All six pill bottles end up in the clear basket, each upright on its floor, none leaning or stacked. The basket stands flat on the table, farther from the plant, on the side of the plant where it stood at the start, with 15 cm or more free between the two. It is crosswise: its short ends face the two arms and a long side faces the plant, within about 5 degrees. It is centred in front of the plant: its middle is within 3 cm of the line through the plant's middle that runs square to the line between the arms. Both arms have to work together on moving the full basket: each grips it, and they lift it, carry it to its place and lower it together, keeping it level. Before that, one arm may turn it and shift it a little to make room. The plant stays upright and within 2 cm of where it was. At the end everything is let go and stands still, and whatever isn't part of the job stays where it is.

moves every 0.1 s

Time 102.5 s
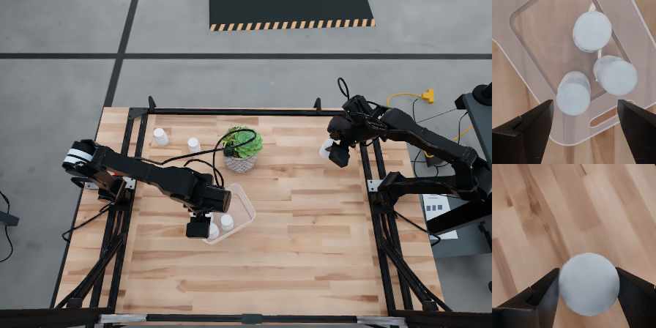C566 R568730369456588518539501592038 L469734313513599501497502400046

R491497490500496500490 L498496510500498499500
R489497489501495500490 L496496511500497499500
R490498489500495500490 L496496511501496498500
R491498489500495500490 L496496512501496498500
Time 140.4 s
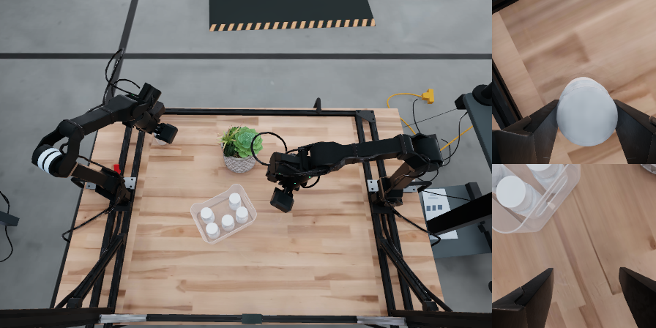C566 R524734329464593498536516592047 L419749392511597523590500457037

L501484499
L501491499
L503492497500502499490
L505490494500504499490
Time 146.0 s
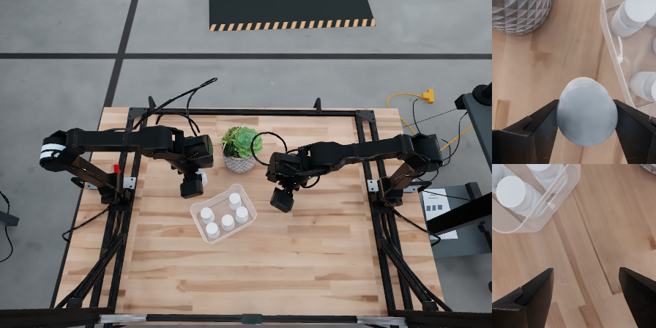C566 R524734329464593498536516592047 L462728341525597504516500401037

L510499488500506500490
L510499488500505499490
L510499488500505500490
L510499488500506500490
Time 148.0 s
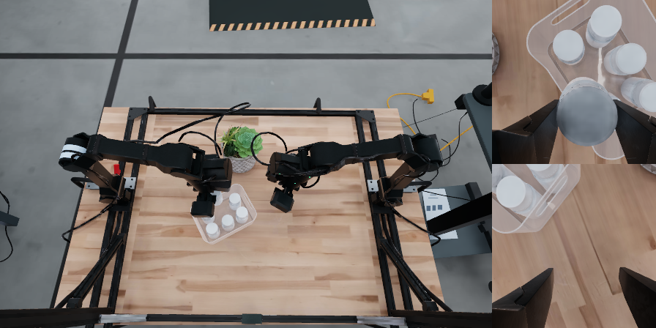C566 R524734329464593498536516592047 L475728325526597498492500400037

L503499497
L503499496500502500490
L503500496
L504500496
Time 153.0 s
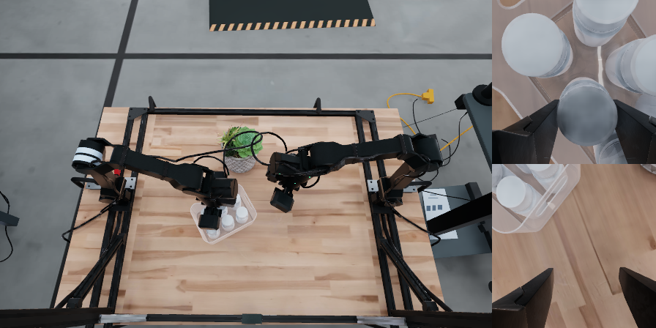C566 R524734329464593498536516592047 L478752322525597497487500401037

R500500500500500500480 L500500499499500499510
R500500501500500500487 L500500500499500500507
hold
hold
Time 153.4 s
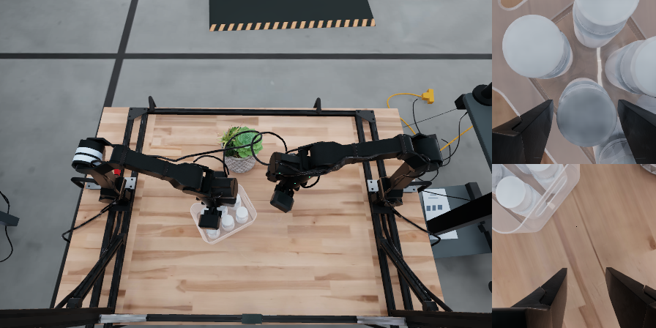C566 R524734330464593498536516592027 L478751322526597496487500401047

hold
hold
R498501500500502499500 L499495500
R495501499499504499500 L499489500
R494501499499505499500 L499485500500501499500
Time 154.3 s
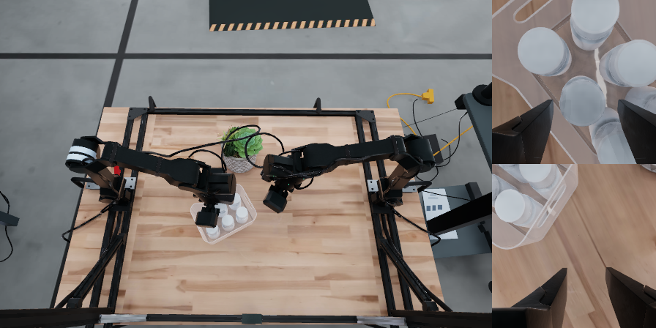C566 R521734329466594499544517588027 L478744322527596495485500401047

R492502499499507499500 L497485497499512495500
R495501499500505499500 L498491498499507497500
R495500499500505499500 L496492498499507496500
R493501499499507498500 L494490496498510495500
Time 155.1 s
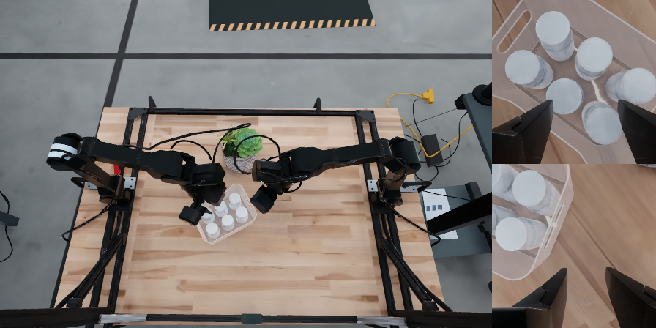C566 R515736328470595504562516577027 L474736318537591481454500411047

R493501500499507499500 L492497493499511494500
R492501500498508498500 L490498492499512494500
R493501500499507499500 L491500493499511495500
R493502499499507499500 L491500493499511495500
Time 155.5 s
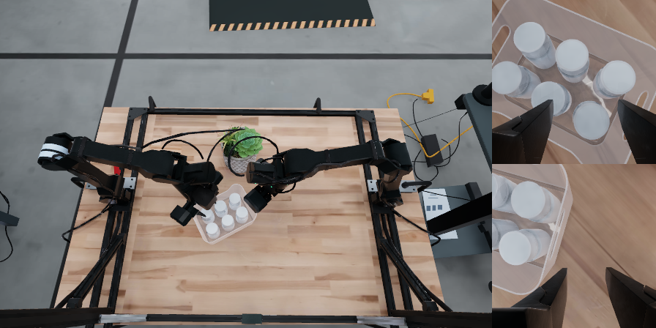C566 R512737328472596505569516571027 L471735315540588473441502419047

R492502500499508498500 L490501492498512494500
R493501499499507498500 L491501493498511495500
R494501500499506499500 L491502493499510495500
R493501500499506499500 L491501493499510495500
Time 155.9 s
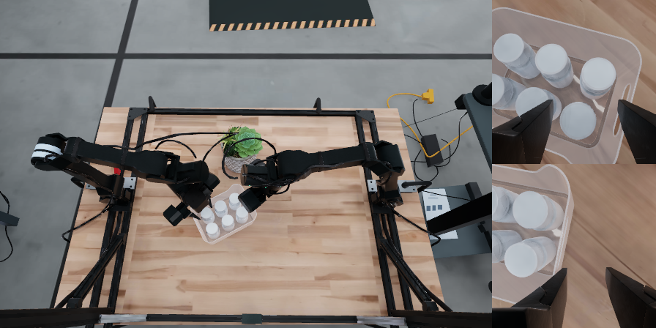C566 R509737328475597506575516564027 L467736312542584465430505428047

R494502500499506499500 L491502494499510495500
R495500500499505499500 L494501495499507496500
R496500500500504499500 L495502496499506497500
R496501499500504499500 L495502496499506497500
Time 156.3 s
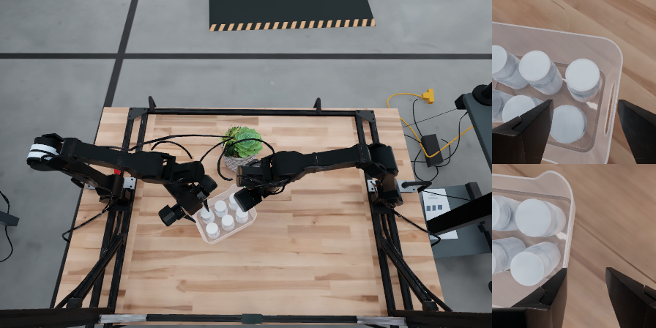C566 R507738327477597507580515558027 L465736310542581459423507436047

R495501499499504499500 L494502496500506497500
R495501500499504499500 L494502496500506497500
R496500500499503500500 L495501496499505497500
R497501500500503500500 L495501496499505498500
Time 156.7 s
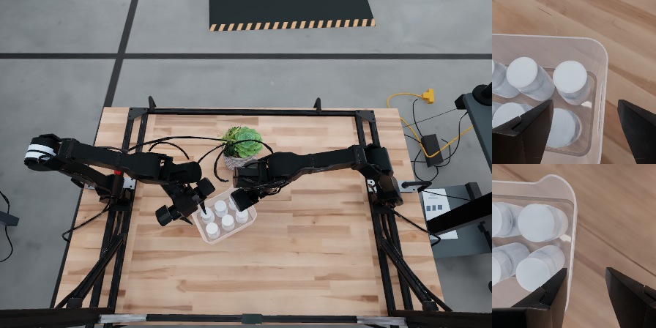C566 R505738327478597507583515554027 L462737308542579455419510442047

R497501499500503500500 L496501497500504498500
R497501500 L496502497500504498500
R497501500500502499500 L496502497500504498500
R497501500500502499500 L496502497499503498500
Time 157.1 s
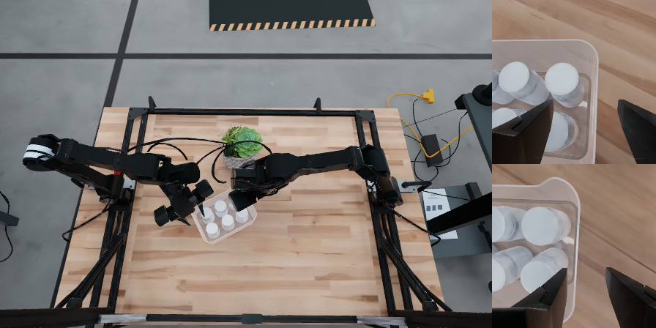C566 R504738327478597508584514552027 L461738307541578452416512447047

R497501500499503499500 L496502497499503499500
R497501500 L496501497500504498500
R497500500500502500500 L497501497500504498500
R498500500500502500500 L496502497500503498500
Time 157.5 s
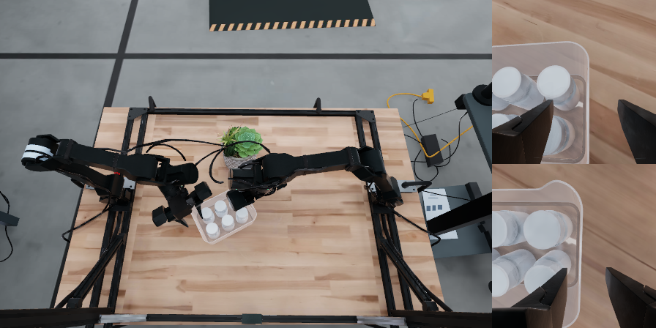C566 R503739327479597508586514549027 L460738306541576450414513451047

R497501499500503499500 L496502497499503499500
R497501500 L497501498499503498500
hold
hold
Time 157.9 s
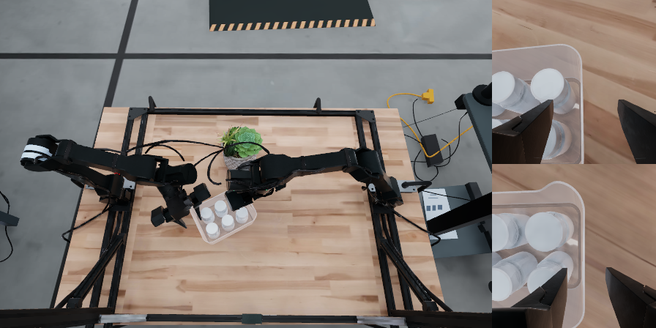C566 R502739326480598509587514547027 L459739305540575448413514453047

hold
hold
R499505500 L501504500501500500479
R499508499 L502509499501500501479
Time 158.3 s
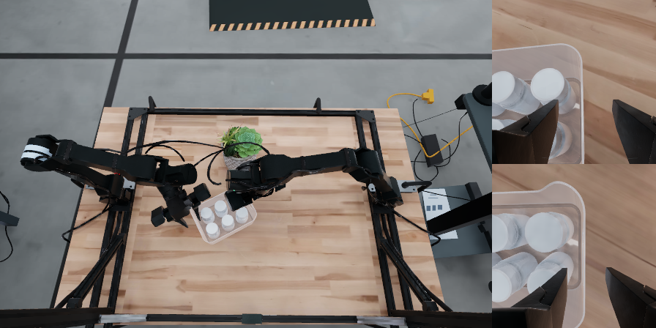C566 R502739326480598509587514547027 L459739305541575448413515453039

R499510499 L503510499501500501488
R499509500 L502510499
R499508500 L502508499
R499507500 L502508500
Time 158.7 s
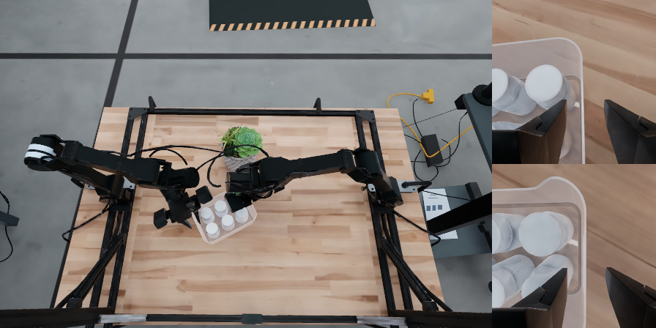C566 R502743326480598509587514547027 L460743305540576448413515454027

R499507500 L502507500
R499505500 L501505500
R499504500 L501504499
R499504500 L501504499
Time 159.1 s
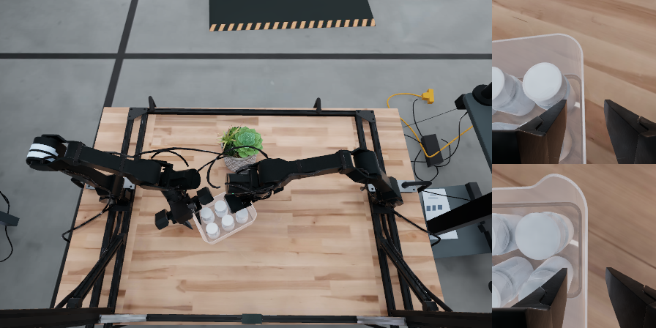C566 R501745326480598509587514547027 L460745304540576448413515454027

R499505500 L501505500
R499505500 L502505500
R499505500 L502506500
R499505500 L501506499
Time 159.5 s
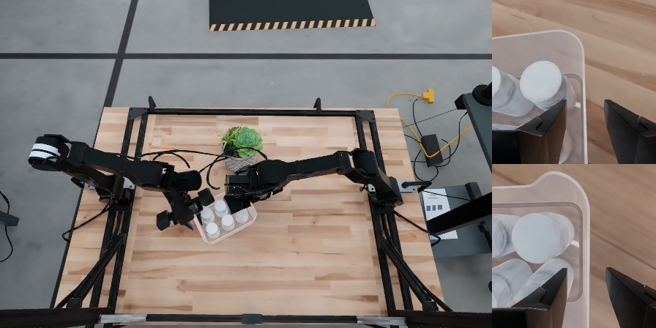C566 R501747326480598509587514547027 L461746304540576448412515454027

R500505500 L501505499
R500506500 L501505499
R499505500 L502504500
R499505500 L502505500
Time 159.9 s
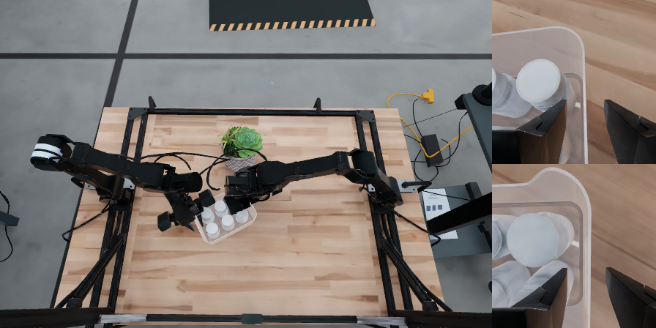C566 R501749326480598509587514547027 L461748304540576448413515454027

R499504500 L501505500
R500502500 L500502500
hold
hold
hold
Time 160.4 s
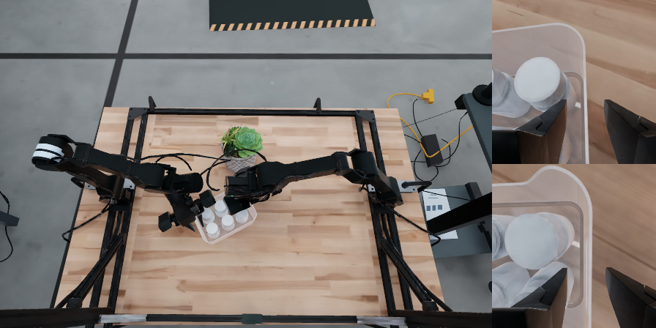C566 R501750326480598509587513547027 L461749304540576448412515454027

R500500500499500500474 L500501500500500500474
R501500500499500500474 L500501500500499500474
R501500500500500500486 L500500500500499500486
hold
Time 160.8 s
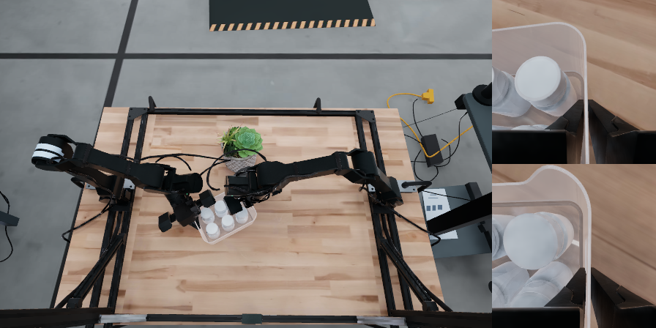C566 R501750326480598508587514547002 L462749304540576449413514453002

hold
hold
R500494500 L500494500
R500489500 L499488500
R499484500 L500485500
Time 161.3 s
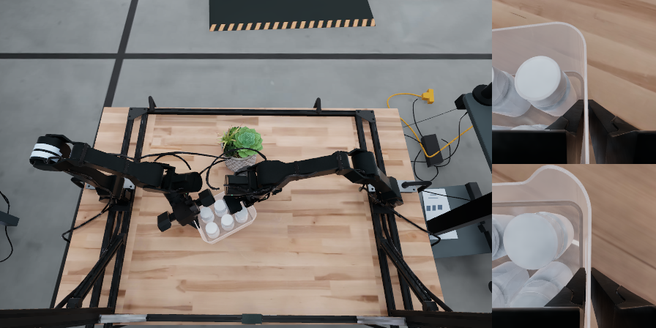C566 R501747326480598508587514547002 L461747304540576449413514453002

R501484500 L500485500
R500488500 L500488500
R500488500 L500489500
R500486500 L500487501
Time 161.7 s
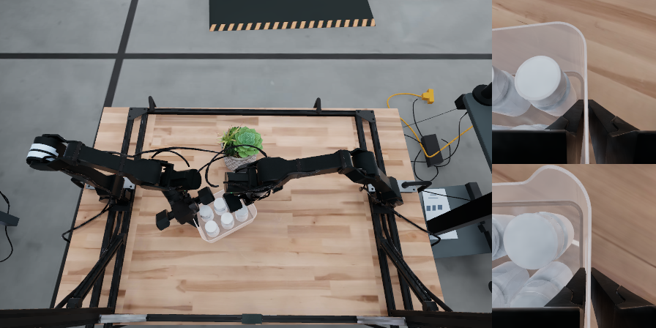C566 R501742326480598508587513547002 L461742304540576449413514453002

R501488500 L500488500
R500494500 L500494500
hold
hold
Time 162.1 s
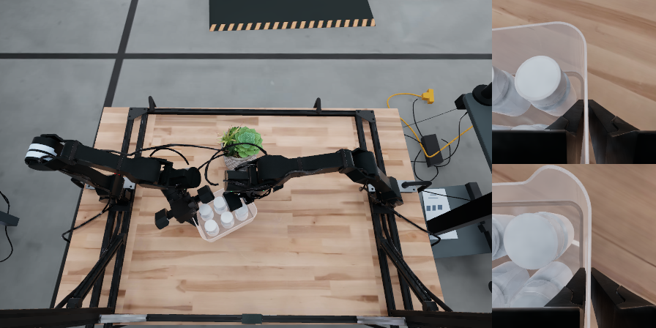C566 R501740326480598508587513547002 L461740304540576449413514453002

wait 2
R503500495500503500499 L501500497500503500499
R505500489500505500499 L502500495500505500499
R505501490500504500499 L502499496500504500499
R505500491500503500499 L502499496500504500499
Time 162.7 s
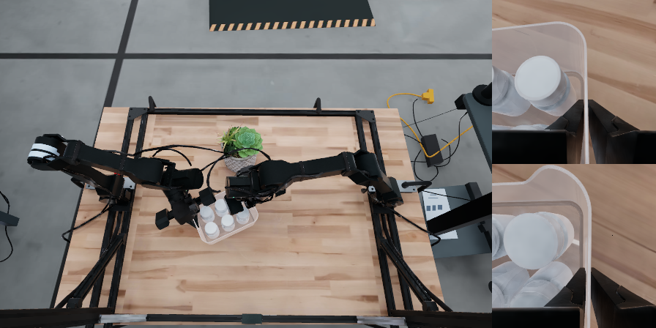C566 R502740323481598509589514543002 L462740302537576447411514457002

R505500489500504500499 L503500495500505500499
R506500486500505500499 L503500494500505500499
R506501487500505500499 L502499495500505499499
R506500489500505500499 L502500495500505499499
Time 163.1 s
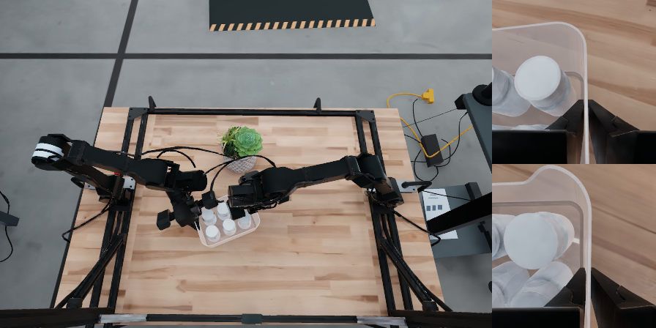C566 R504740318481598511592514537002 L463740300534576445408514463002

R506500488500506500499 L503500495500505500499
R507500486500505500499 L504499494500505500499
R506501486500505500499 L503500494500505500499
R506500486500505500499 L503500495500505500499
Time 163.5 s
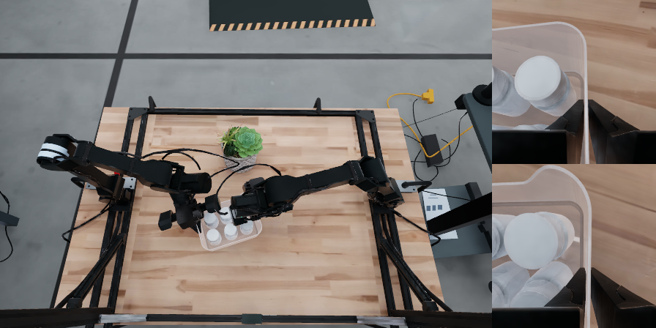C566 R507740313482598512594514530002 L464740298530576442406514470002

R504500491500504500499 L502499496500504500499
R504500491500504499499 L502500496500504500499
R505500489500504499499 L503500495500505500499
R506501487500505500499 L504500495500505500499
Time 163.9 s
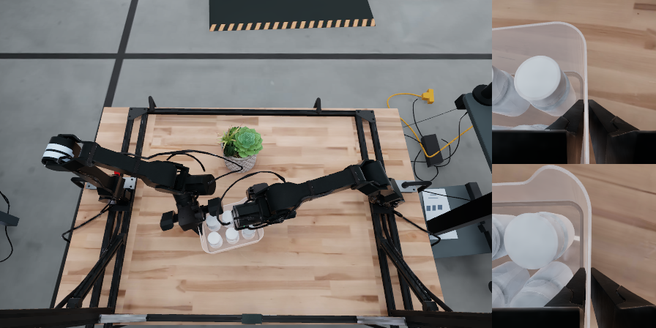C566 R508740309483598513596513525002 L465740297527576441404514475002

R506502486500506500499 L504500494500505500499
R506501486500506500499 L503500494500505500499
R504500491500504500499 L503499496500504499499
R504502491500503500499 L502501497500504500499
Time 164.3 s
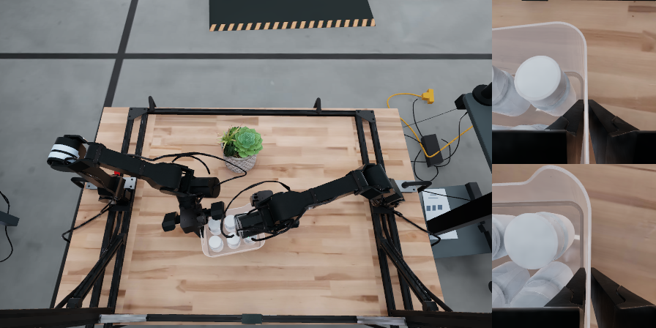C566 R511740304483598514597514518002 L466740294523576439403514482002

R504502489500504500499 L503502496500505500499
R506503485500505499499 L504501494500506500499
R505502486500506500499 L504502494500505500499
R505502487500506500499 L504501494500505500499
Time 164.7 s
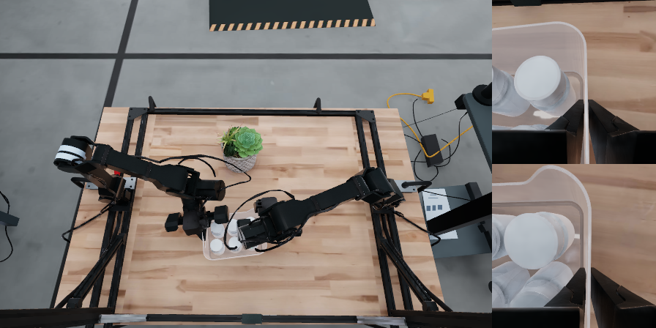C566 R513741299484598516598514511002 L468741292518576438402514489002

R503502491500503500499 L502501497500503500499
R503504492500503499499 L503503497500503500499
R503505491500503499499 L503505496500504500499
R504505490500504500499 L504505496500504499499
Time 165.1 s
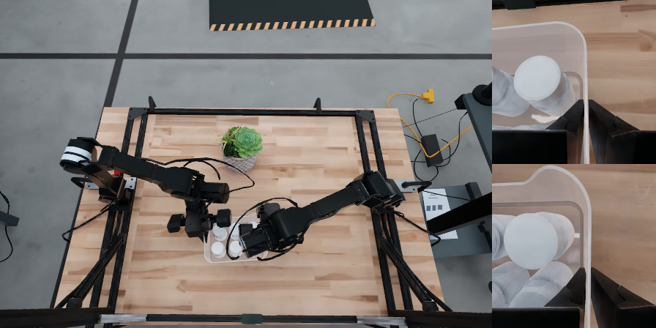C566 R514742295486598516599513506002 L469742291515576437401514493002

R503505491500504500499 L503504496500503499499
R503505492500503500499 L503504497500503500499
R503504492500502500499 L502503497500503500499
R502504493500502500499 L502503498500503500499
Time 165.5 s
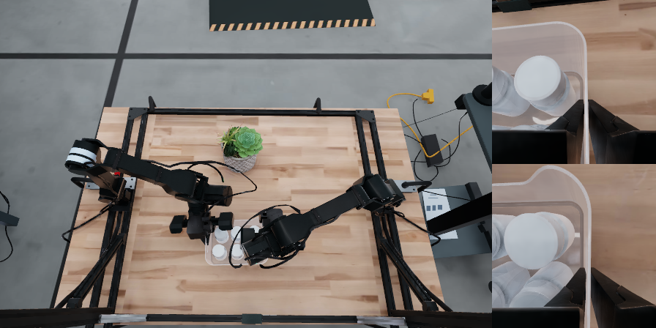C566 R515744292486598517599514502002 L470743290513576436401514497002

R502504494500502500499 L502503498
R502502496 L502502499
R501504498 L501503499500501500499
R501505499 L501504499
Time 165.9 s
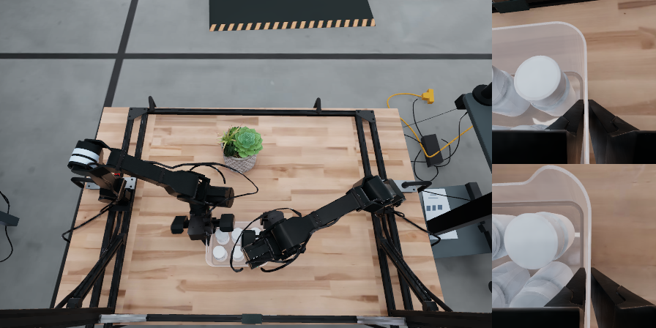C566 R515745291486598517599514501002 L470745289511576436401514499002

R501506499 L500505499
R501506498500501499499 L501505500
R501505499 L501505499
R500505499 L501505500
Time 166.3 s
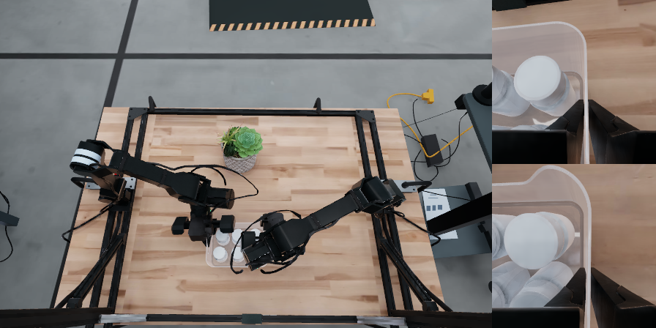C566 R516747290487598517599514500002 L470746289511576436401514500002

R500506499 L501504500
R500506499 L500504500500501500499
R501506498 L500505499
R501505499 L501505499
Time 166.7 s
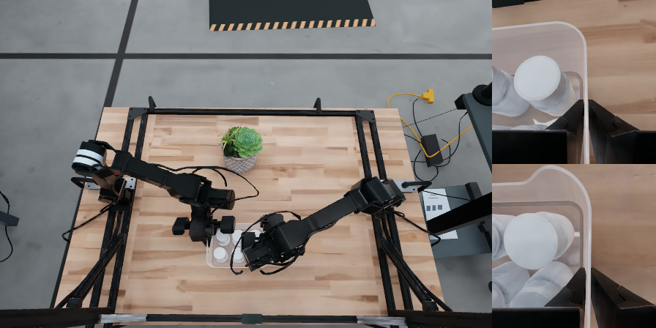C566 R516748290487598517599513500002 L470748289510576436401514500002

R501506499 L501505499
R500504499 L500503500
R500502499
hold
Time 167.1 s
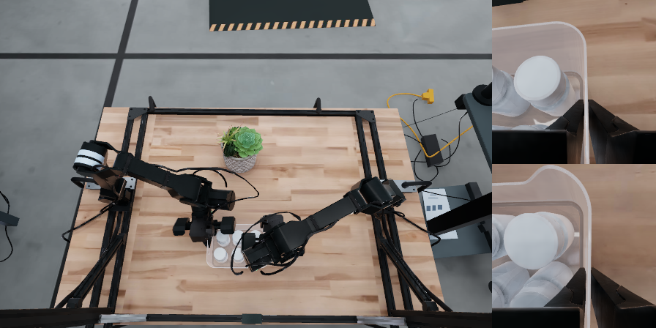C566 R516750290487598517599513500002 L470749289510576436401514500002

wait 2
R501501500500501500525 L500501500500500500525
R501500500500501500525 L500500500500501500525
R500501500501500500519 L500500500500500500518
hold
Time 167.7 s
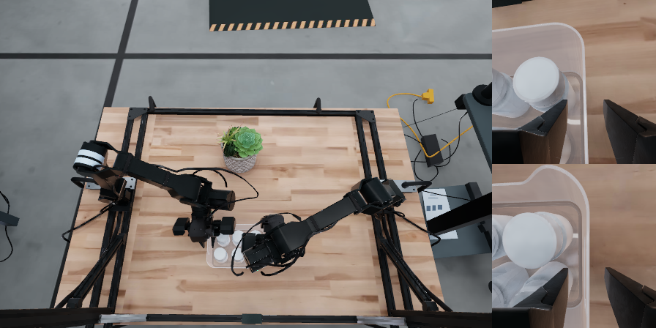C566 R516750290487598517599513499026 L470749289510576436401514501025

hold
hold
hold
R501494500 L499494502
R503488500 L499488503
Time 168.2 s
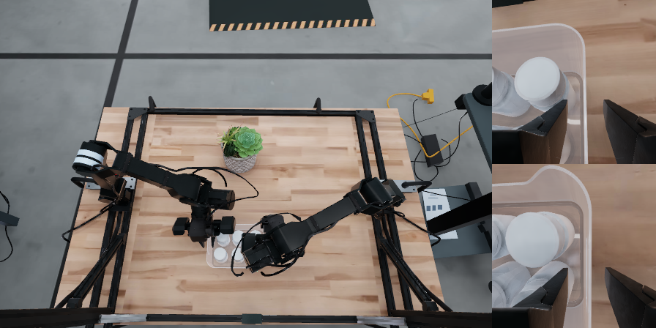C566 R516749290487597518599514499026 L470749289510576436401514501025

R502485499 L498485504
R502484499 L497486504
R502490499 L499491503
R504491500 L497492503
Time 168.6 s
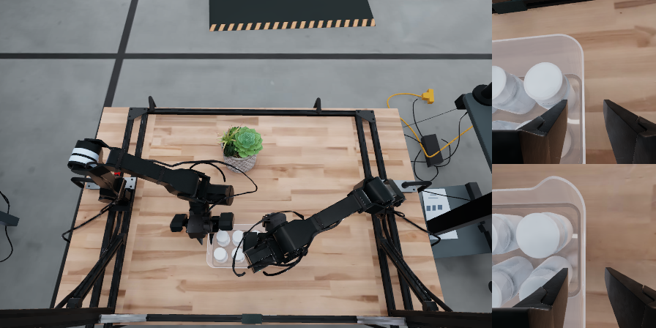C566 R517744289487597518599513499026 L469743290510576436401514500025

R505489500 L494490503
R507487501 L493487504
R508487501 L493487504
R508487501 L493487504
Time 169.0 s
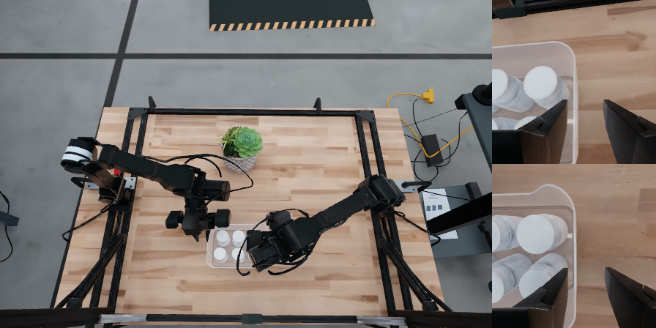C566 R519739289487597518599514500026 L467739292510576436401514500025

R508488501 L493487503
R509488501 L491488503
R510490502 L490490503
R511491502 L489491503
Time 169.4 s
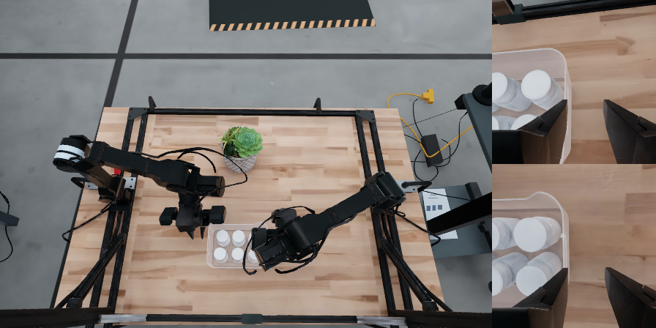C566 R523734290487597518599514499026 L463734293511576436401514500025

R511491502 L489491503
R512491502 L489491504
R509493502 L491493503
R509493502 L491493503
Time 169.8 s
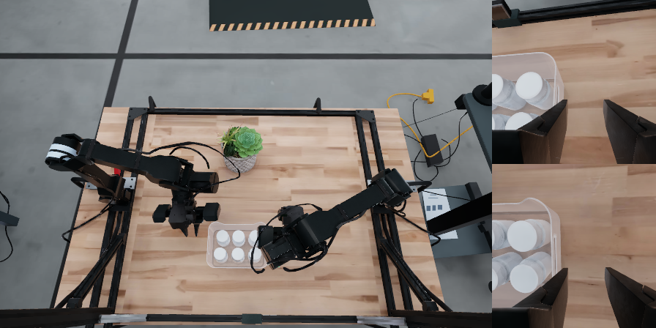C566 R527731291487597518599514500026 L459731294511576436401514500025

R510492502 L490492503
R512491502 L488491503
R510494502 L491493502
R504497501 L496497501
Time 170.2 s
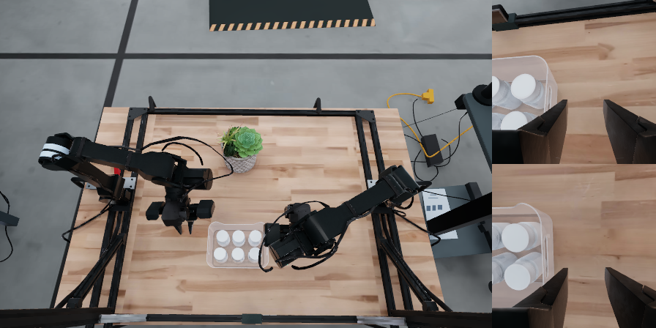C566 R531728292487597518599514500026 L455728295511576436401514500025

hold
hold
hold
hold
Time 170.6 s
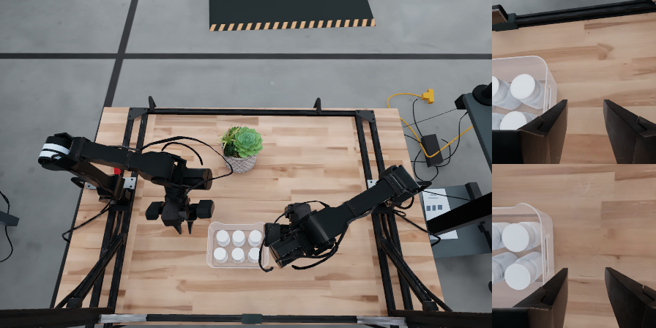C566 R531727292487597518599514500026 L455728295511576436401514500025

hold
hold
hold
hold
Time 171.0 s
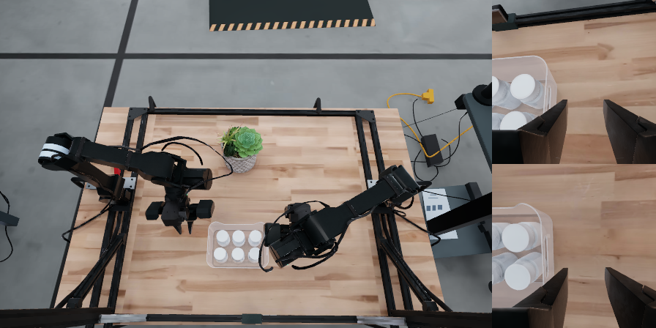C566 R531727292487597518599514499026 L455728295511576436401514500025

hold
hold
hold
hold
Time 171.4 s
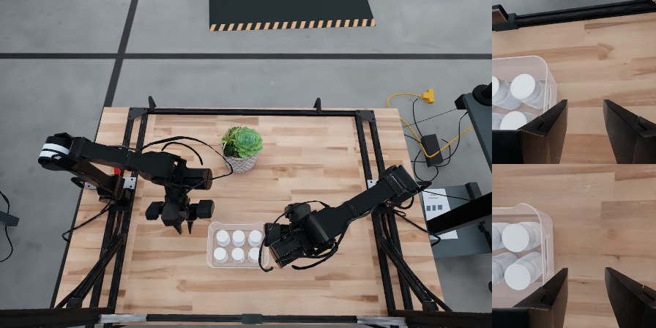C566 R531727292487597518599514499026 L455728295511576436401514500025

hold
hold
hold
hold
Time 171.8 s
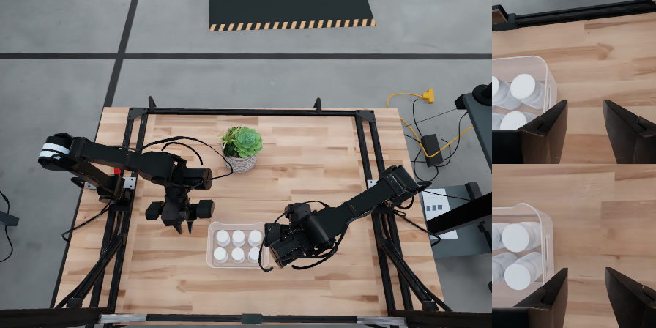C566 R531727292487597518599514499026 L455728295511576436401514500025

done
